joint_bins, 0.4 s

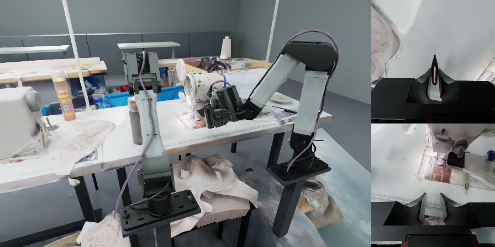R joints 40 92 29 37 29 11, 340 -64 61, 91 13 -39, 16 -99 4, 36. L joints -7 137 127 -57 -9 -18, 526 205 78, 39 11 -91, 23 -97 -2, 17. Camera -394 322 480, 83 -31 -46, -35 -94 0

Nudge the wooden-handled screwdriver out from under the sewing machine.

97 131 117 145 116 123 107 152 129 123 133 145 166 0
